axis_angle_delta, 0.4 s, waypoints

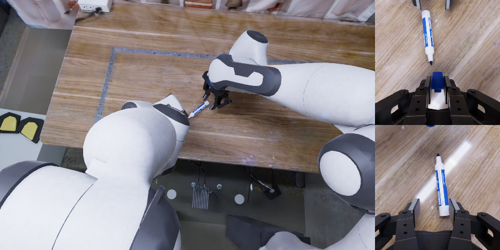R 522 54 64, -26 32 -91, 77 63 0, 40. L 424 165 75, 27 -34 -90, -78 -63 0, 17. Camera 148 108 934, 30 3 -95, 9 -100 0

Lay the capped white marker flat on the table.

right position: 0.7 0.8 -0.8; rotation: 0.01 0.08 1.00 3.9
left position: 1.3 -0.5 -0.2; rotation: 0.01 0.04 1.00 4.2; gripper: 0.0
